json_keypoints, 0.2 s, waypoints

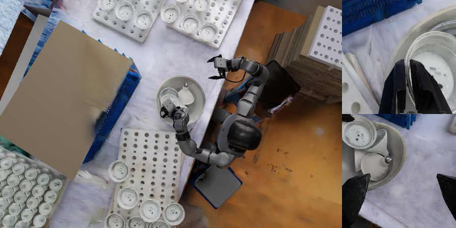R 225 -275 275, 74 32 -60, 39 -92 -2, 82. L 390 -16 174, 68 -19 -70, -44 -88 -20, 7. Camera 297 104 1504, 3 -8 -100, -94 -34 0
{"right": {"points": [137.1, -313.9, 346.4, 205.5, -228.4, 275.6, 245.2, -322.2, 274.0]}, "left": {"points": [307.4, 6.7, 258.4, 383.5, -28.0, 171.3, 395.5, -4.3, 176.6]}}

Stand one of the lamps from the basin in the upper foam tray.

{"right": {"points": [137.1, -313.9, 346.4, 205.5, -228.5, 275.6, 245.2, -322.2, 274.0]}, "left": {"points": [306.2, 5.0, 257.9, 382.9, -27.6, 170.9, 391.9, -10.2, 174.7]}}
